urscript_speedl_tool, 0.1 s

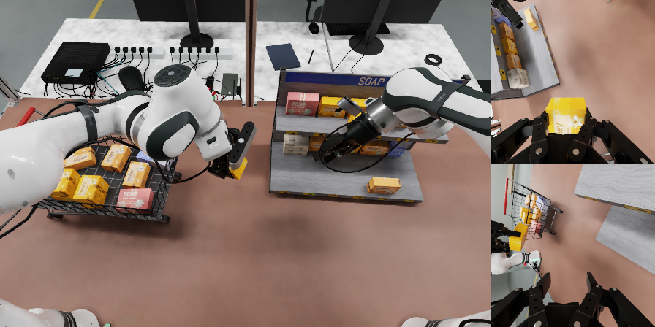R 227 694 459, -66 73 -19, 65 68 33, 68. L -29 674 419, 29 96 3, -42 16 -90, 58. Camera 1011, 0 84 54, 100 0 0

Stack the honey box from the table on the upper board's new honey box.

speedl(in_tool([0.040, -0.098, 0.009, 0.25, 0.05, 0.30]), a=5) # right
rq_move(60) # right
speedl(in_tool([0.017, 0.001, -0.011, 0.15, 0.01, 0.50]), a=5) # left
rq_move(205) # left
